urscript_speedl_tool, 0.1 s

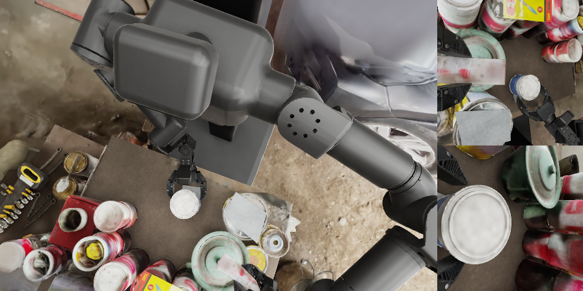R -131 1005 -2, -4 61 -79, -100 -2 3, 106. L 68 775 -211, -44 85 28, 53 0 85, 45. Camera 1069, 0 97 22, 100 0 0

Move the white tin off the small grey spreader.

speedl(in_tool([0.029, 0.001, -0.022, 0.00, 0.00, 0.00]), a=5) # right
rq_move(78) # right
speedl(in_tool([0.000, 0.000, 0.000, 0.00, 0.00, 0.00]), a=5) # left
rq_move(191) # left
